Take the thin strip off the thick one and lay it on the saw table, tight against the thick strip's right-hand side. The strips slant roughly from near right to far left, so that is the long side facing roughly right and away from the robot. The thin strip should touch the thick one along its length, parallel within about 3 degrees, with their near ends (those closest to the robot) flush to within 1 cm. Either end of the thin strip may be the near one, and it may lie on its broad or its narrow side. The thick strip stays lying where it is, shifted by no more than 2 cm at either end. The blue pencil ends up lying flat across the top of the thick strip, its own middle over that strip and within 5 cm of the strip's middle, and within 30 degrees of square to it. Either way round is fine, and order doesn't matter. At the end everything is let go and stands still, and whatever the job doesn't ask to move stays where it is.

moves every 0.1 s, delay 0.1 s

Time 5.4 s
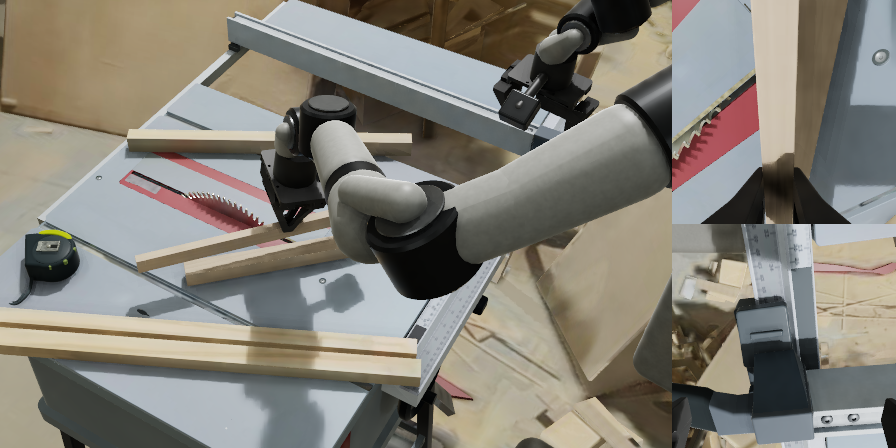C547 R576706491500600501420499561089e652620503 L486718453486599497532501405012e521635374

L521502511499505500500
L518504512500505500500
L513507508499503500500
L513510506499502500500
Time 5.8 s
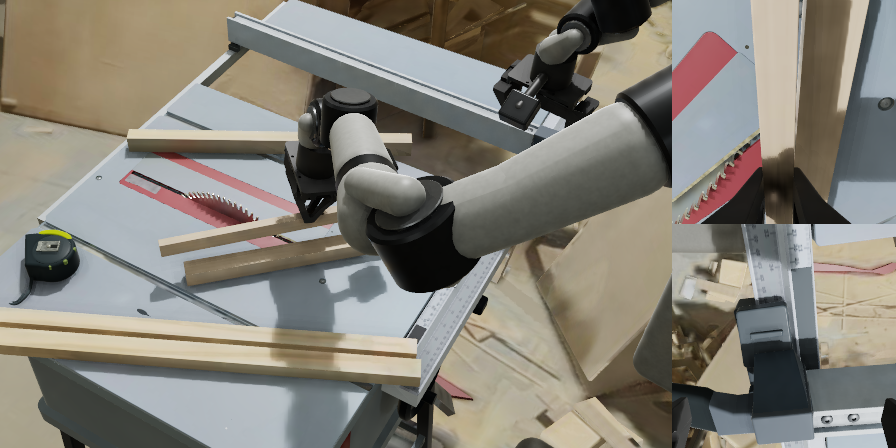C547 R576706491500600501420499561089e652620503 L493718458486599497527501404012e521636376

L513509507499503500500
L510508503
L506508500
L502508497
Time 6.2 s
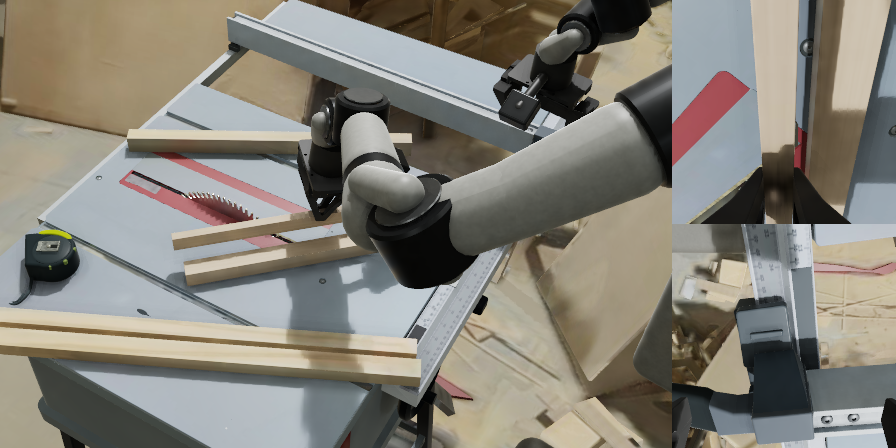C547 R576706491500600501420499561089e652620503 L496720461486599498524501403012e521637378

L501510495
L502510496
L502509497
L502508497
